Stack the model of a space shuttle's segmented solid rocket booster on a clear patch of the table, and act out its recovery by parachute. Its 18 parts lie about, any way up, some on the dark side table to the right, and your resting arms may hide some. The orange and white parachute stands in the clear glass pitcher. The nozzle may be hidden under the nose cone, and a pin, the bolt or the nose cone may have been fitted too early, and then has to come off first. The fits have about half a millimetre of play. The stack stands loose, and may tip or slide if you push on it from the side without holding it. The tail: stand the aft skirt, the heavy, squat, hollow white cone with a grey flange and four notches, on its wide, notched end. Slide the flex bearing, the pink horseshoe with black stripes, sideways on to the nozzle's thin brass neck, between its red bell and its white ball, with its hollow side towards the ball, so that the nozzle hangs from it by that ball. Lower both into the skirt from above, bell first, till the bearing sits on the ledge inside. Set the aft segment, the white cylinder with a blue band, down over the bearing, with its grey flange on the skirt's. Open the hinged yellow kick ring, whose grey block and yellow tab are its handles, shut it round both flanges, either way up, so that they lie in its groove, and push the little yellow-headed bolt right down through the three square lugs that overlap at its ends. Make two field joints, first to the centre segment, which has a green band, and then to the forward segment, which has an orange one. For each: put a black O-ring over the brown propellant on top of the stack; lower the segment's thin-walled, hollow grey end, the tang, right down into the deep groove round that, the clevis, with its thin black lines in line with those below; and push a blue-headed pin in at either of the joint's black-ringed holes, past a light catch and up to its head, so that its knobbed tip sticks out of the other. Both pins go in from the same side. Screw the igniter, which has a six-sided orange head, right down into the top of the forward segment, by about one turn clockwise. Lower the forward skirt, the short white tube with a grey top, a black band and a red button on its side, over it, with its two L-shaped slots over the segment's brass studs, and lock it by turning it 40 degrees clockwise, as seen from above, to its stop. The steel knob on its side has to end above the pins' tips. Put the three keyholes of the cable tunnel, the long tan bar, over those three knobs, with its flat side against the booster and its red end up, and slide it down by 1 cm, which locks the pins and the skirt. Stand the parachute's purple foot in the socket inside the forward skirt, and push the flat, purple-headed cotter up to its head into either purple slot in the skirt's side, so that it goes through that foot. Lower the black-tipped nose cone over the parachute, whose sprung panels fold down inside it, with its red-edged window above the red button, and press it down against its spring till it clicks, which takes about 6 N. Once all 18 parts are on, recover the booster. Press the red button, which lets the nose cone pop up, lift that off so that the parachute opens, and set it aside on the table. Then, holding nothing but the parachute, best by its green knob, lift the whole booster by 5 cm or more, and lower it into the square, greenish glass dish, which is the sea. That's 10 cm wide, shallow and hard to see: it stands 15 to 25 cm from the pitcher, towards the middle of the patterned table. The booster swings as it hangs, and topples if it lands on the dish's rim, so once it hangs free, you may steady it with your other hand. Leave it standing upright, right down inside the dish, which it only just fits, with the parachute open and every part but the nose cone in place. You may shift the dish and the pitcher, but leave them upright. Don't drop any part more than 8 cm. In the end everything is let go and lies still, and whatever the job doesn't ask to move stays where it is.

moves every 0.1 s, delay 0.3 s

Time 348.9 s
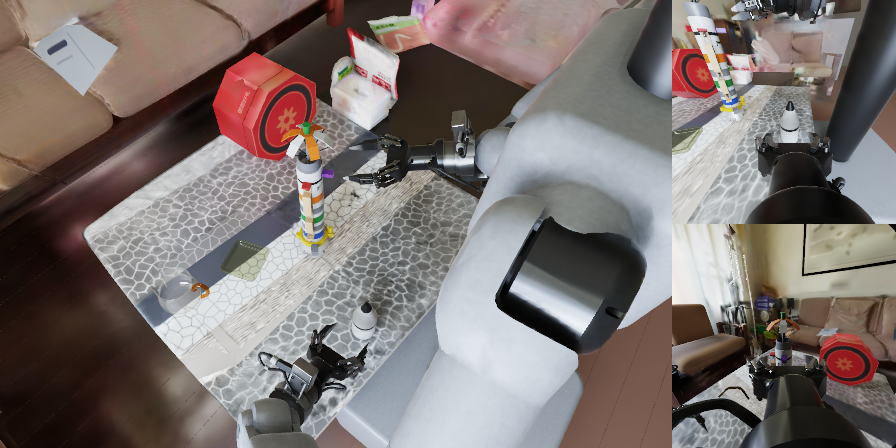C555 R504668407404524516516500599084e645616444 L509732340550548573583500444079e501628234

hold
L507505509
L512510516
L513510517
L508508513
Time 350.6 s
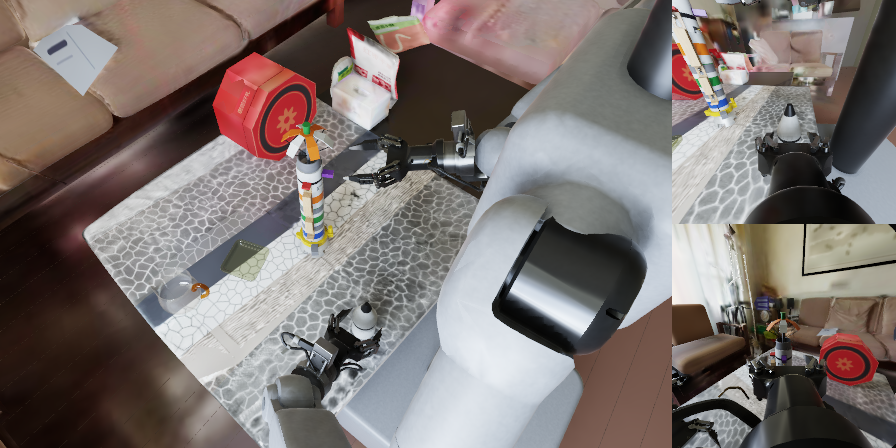C555 R504668407404524516516500599084e645616444 L518739352551547572582500443079e506637239

L496500500500499500460
L496500500500499500460
L496500500500499501460
L497500500
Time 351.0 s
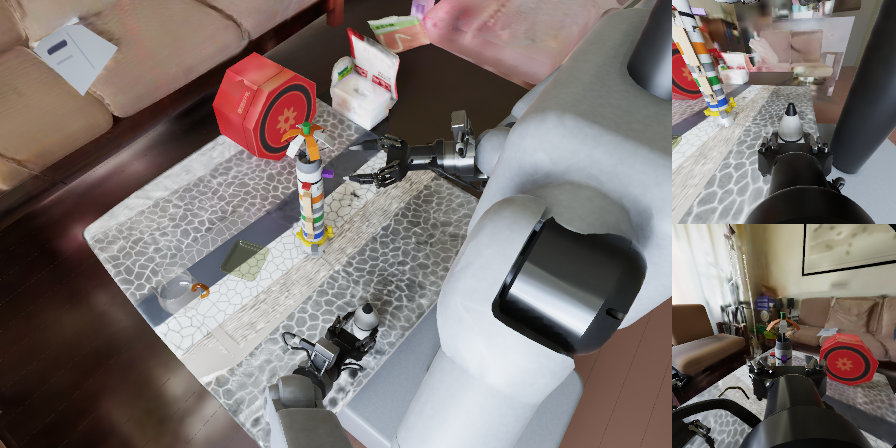C555 R504668407404524516516500599084e645616444 L518739352550547573582500443056e506638239

L497500500
L496500500
L496500501
L496500500
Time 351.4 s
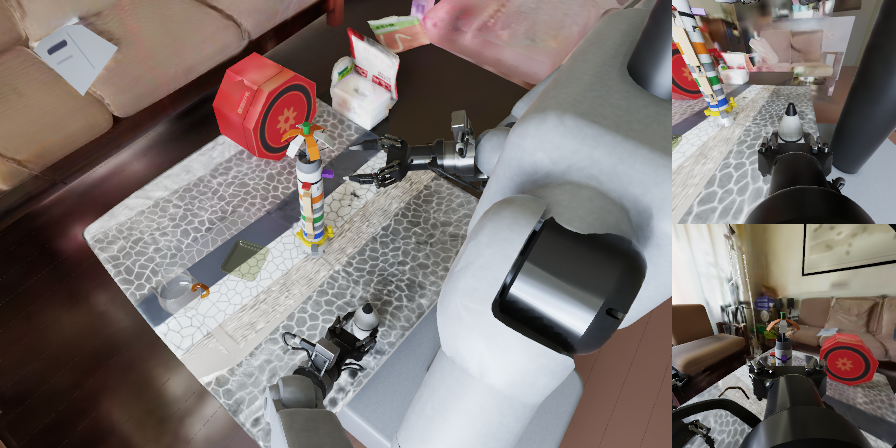C555 R504668407404524516516500599084e645616444 L518739352550547573582500443056e506638239

L496500500
L496499500
L496499501
L496500501
L496500501
L496500501
L496500501
L496500501
L497500500
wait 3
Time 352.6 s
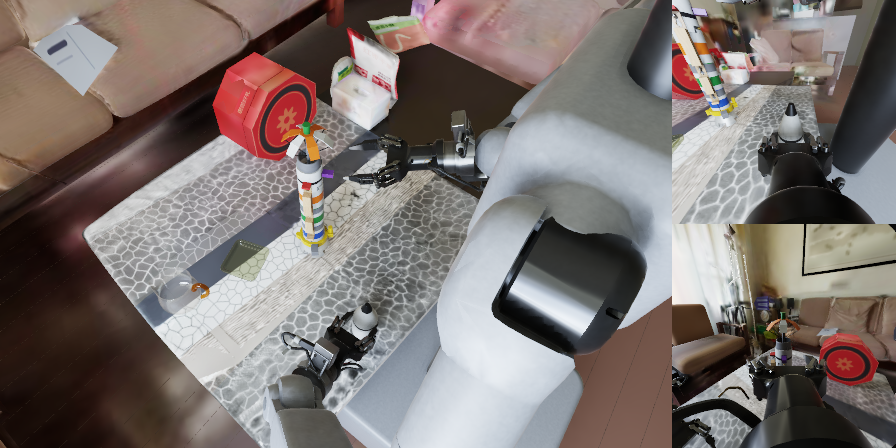C555 R504668407404524516516500599084e645616444 L517739352549547573583501444056e506637239

L500485500
L500471500
L497453506502500500490
L496443512503500500490
L494436517504500500490
L494433519504500500490
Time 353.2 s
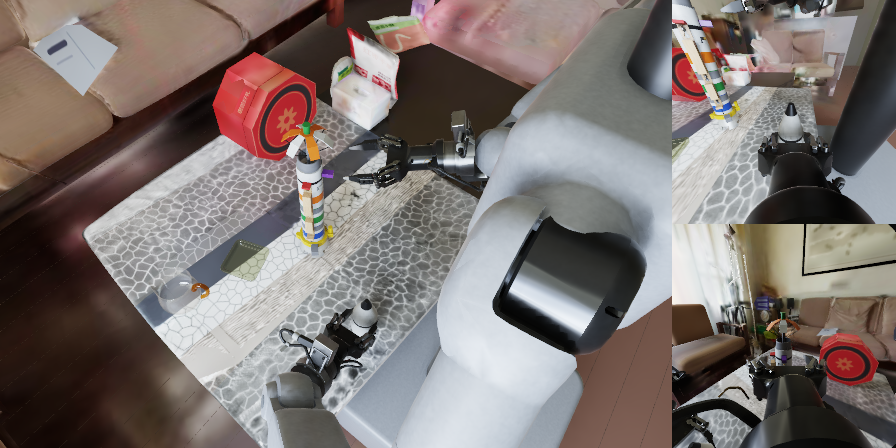C555 R504668407404524516516500599084e645616444 L517729352549547573583500444056e504631235

L493433519504500500490
L493434520504500501490
L491436523503500501490
L489435526
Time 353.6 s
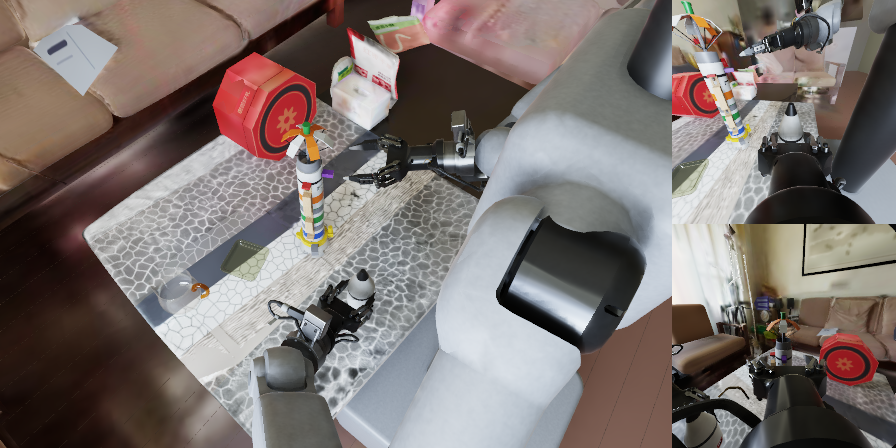C555 R504668407404524516516500599084e645616444 L513704359548544576584502446056e499620230

L488436528
L486437529503501501490
L485439532
L484441533
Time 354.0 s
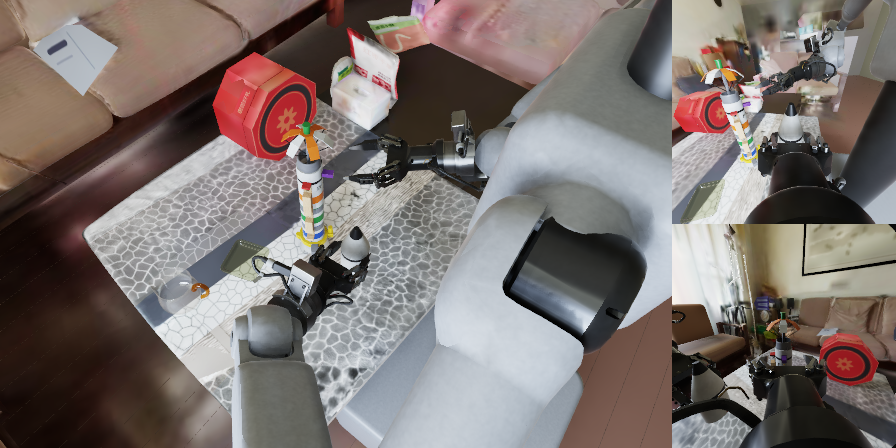C555 R504668407404524516516500599084e645616444 L509680368548543577584503446056e494613230

L484439535
L483439535501501501490
L483439536e479521536
L482438536e476516541
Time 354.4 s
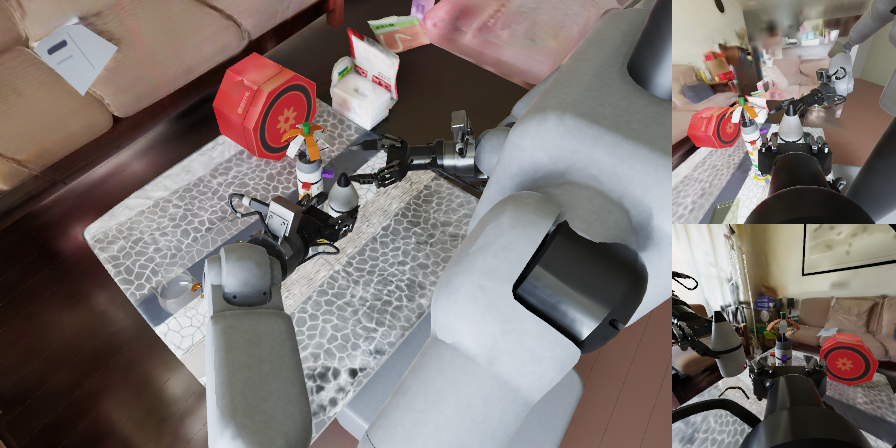C555 R504668407404524516516500599084e645616444 L502657381548542577584503446056e488616236

L481443537501500501490
L481450537500499501490
L484475538498499501490
L484497537496499501490e475491541
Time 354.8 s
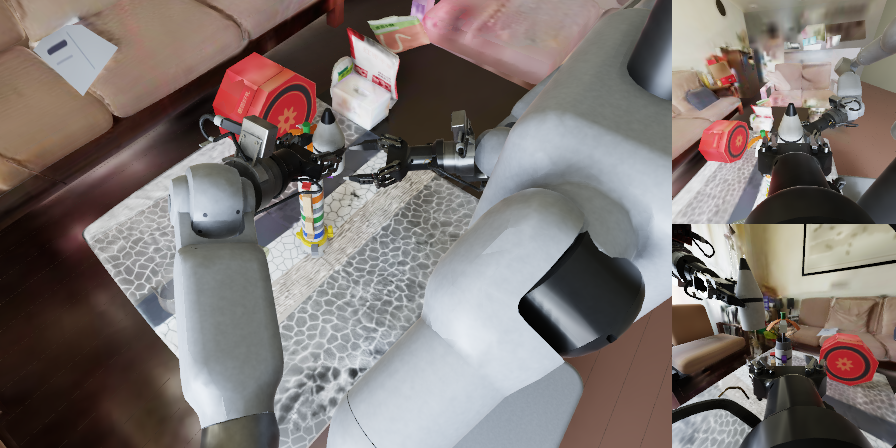C555 R504668407404524516516500599084e645616444 L495634395547542577584503446056e479622251

L488508529495500500490e480486529
L489509521496500501490
L496506510
L501504502
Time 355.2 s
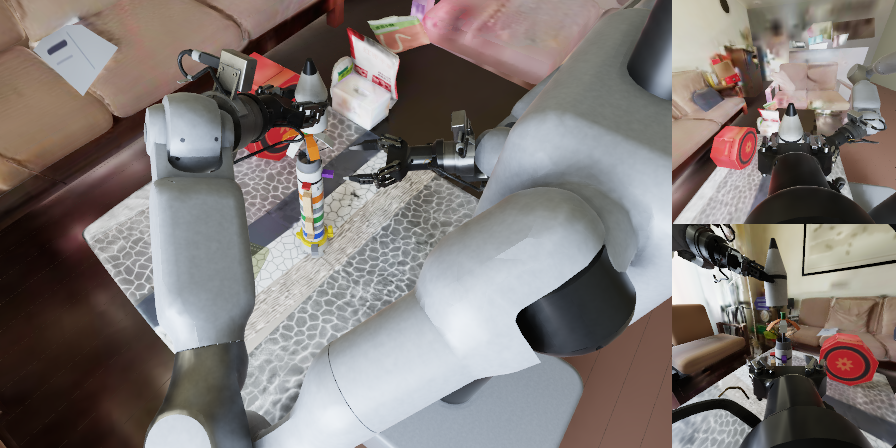C555 R504668407404524516516500599084e645616444 L488629409546546576585502448056e471622266

L502502499
L502502499
L502502499
hold
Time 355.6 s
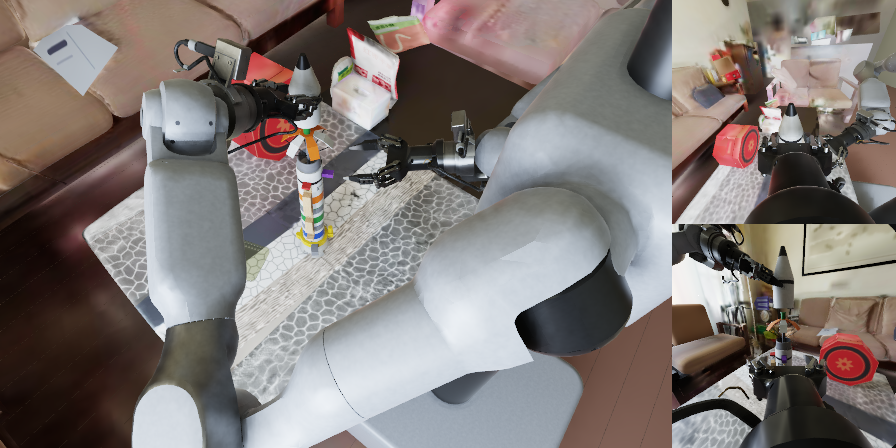C555 R504668407404524516516500599084e645616444 L487630411545547576585502448056e468620270

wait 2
L499508499500501499490
L499515499500502498490
L498521499
L500521500e499495493
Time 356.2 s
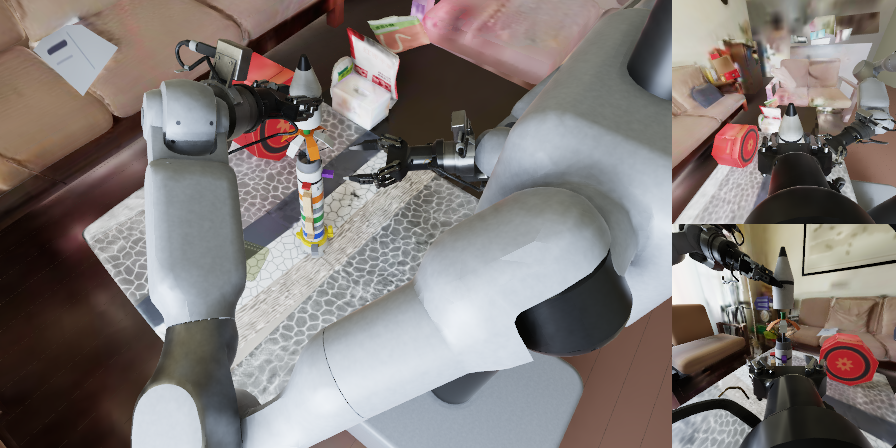C555 R504668407404524516516500599084e645616444 L487630411546547575585501447056e468620270

L501521500e499493493
L499521499
L499520500
L500522500
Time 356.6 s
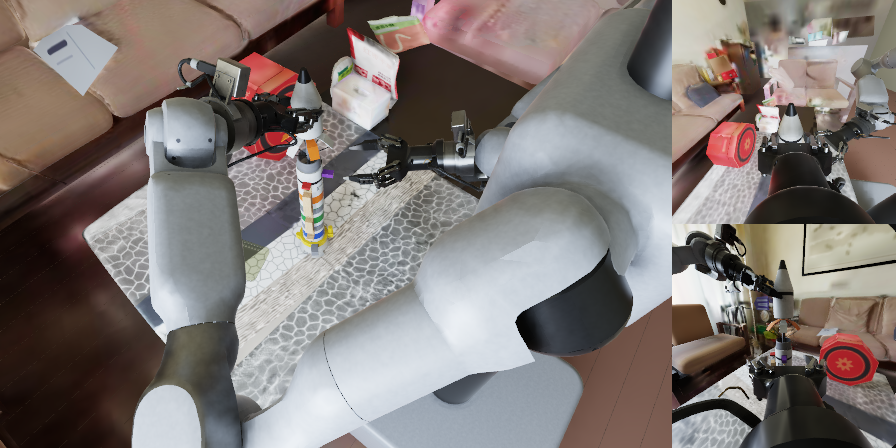C555 R504668407404524516516500599084e645616444 L487638411548546574584500446056e469620268

L500521500
L501517500e500498497
L501514500e499496497
L499509500
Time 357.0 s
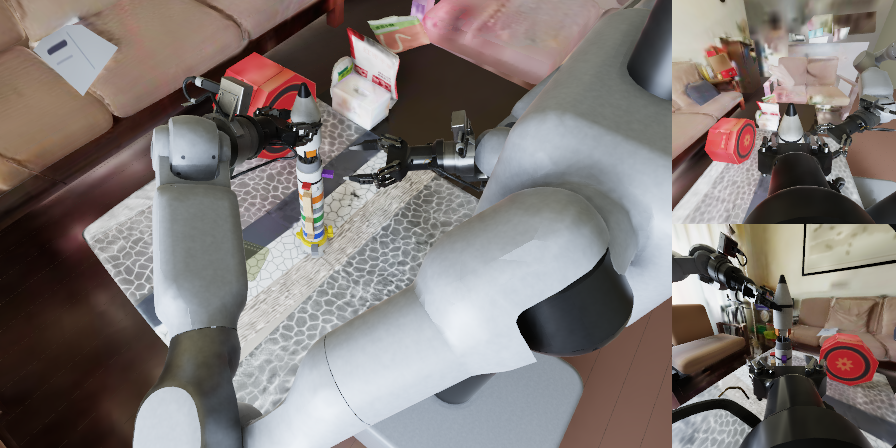C555 R504668407404524516516500599084e645616444 L486645411548547574584500446056e469620267

L499506500
L499506501
L500508501
L500510500
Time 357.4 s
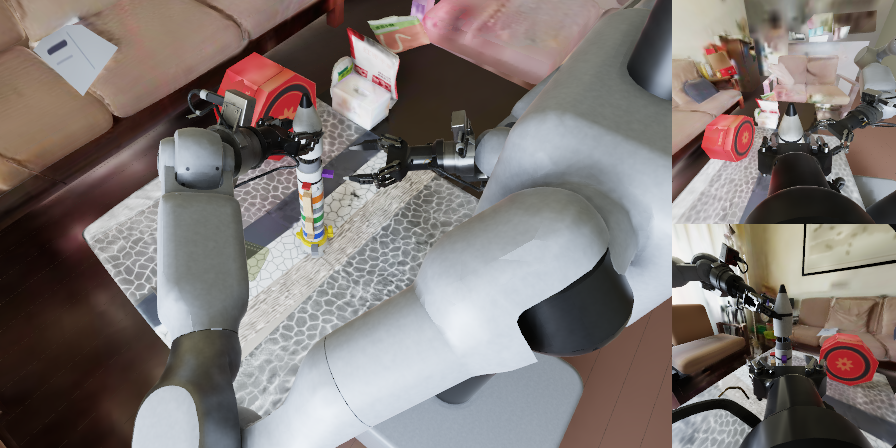C555 R504668407404524516516500599084e645616444 L487649410548547574584500446056e469620267

L501510500
L501507500
L501503501e498496499
Le498496499
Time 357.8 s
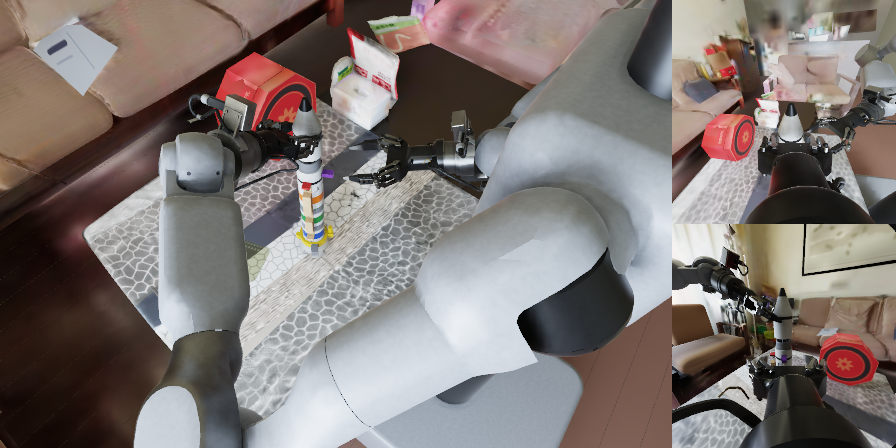C555 R504668407404524516516500599084e645616444 L486652410548547574584500446056e469620266

hold
hold
hold
L498501501
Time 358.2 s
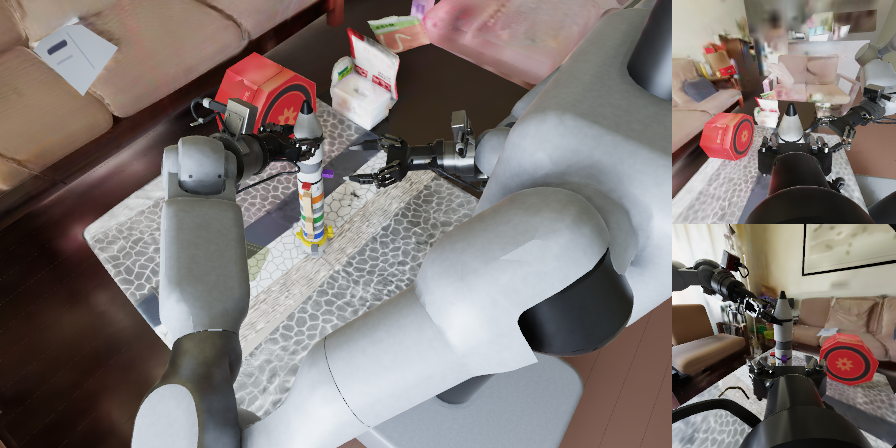C555 R504668407404524516516500599084e645616444 L487653410548547574584499446056e469620266

L498501501500499501490
L499501500
L500501500500499501490
hold
L500502500500499500490
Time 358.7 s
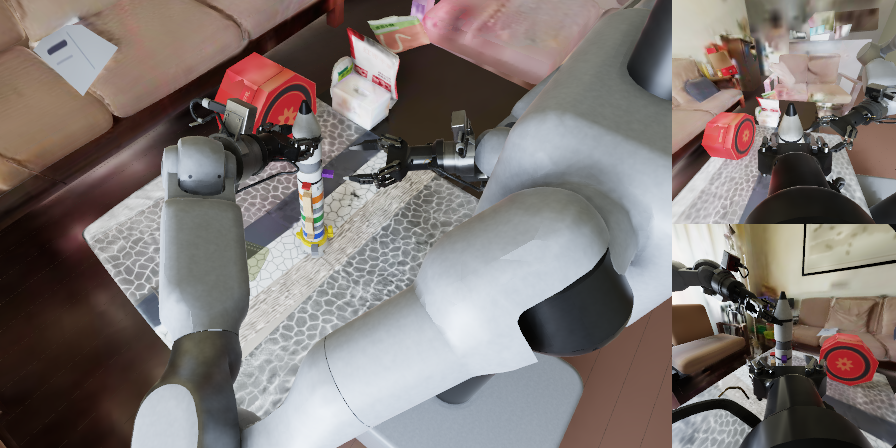C555 R504668407404524516516500599084e645616444 L486653411547547575585501447056e469620266

L500502500
L500502499500499500490
hold
L500501500e498495498
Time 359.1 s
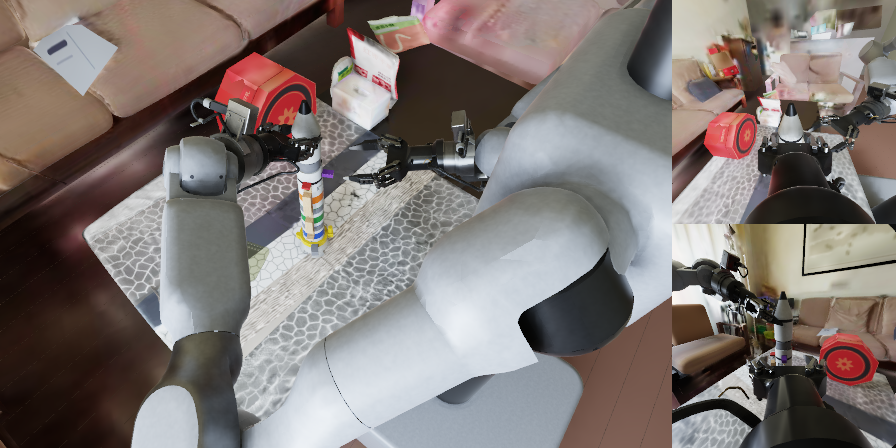C555 R504668407404524516516500599084e645616444 L486653411546547575585501448056e469619266

L500502500e498495499
L500504500
L500505500
L500506501
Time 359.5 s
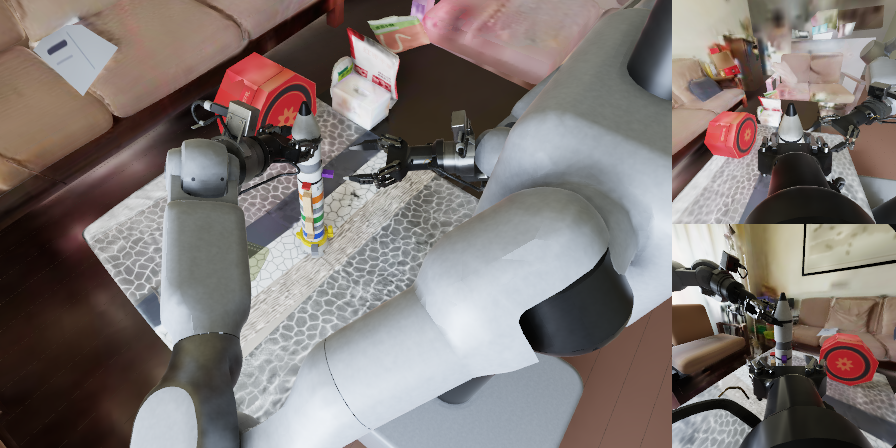C555 R504668407404524516516500599084e645616444 L486654411545547576586501448056e469619265

L501508501
L501510500
L500510500
L500509501
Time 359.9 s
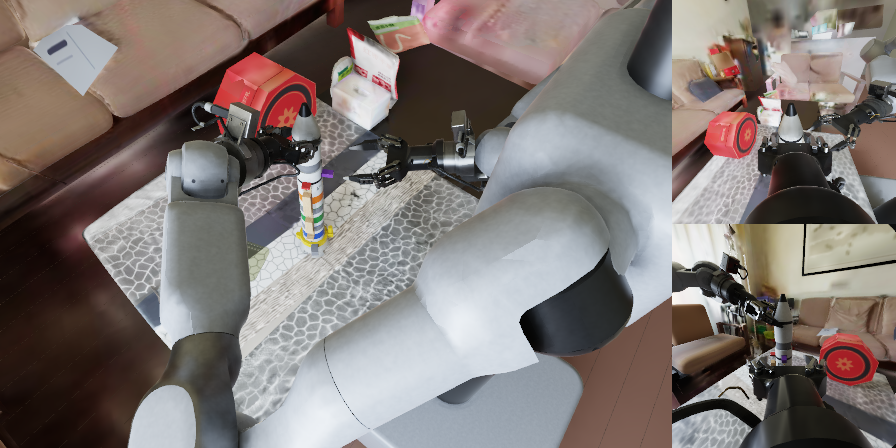C555 R504668407404524516516500599084e645616444 L486656411545547576586501448056e469619265

L500509501
L501509500
L501510500
L500512499
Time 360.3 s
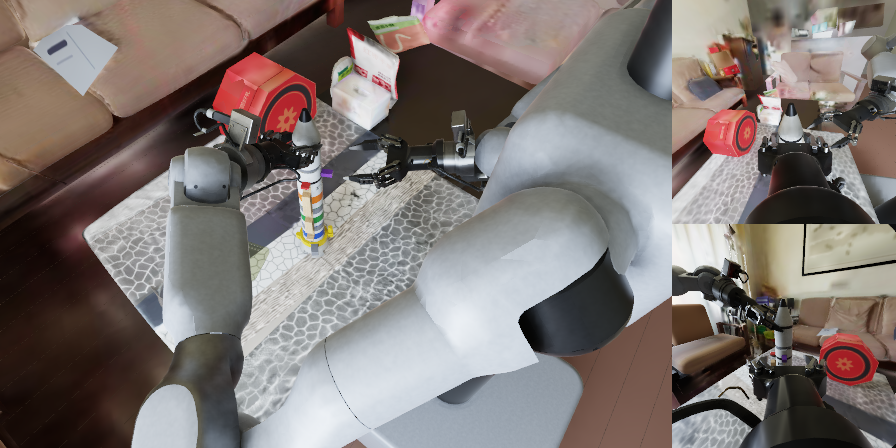C555 R504668407404524516516500599084e645616444 L486658411545547576586501448056e469620266

L499511499
L499509498
L499506499
L499505499
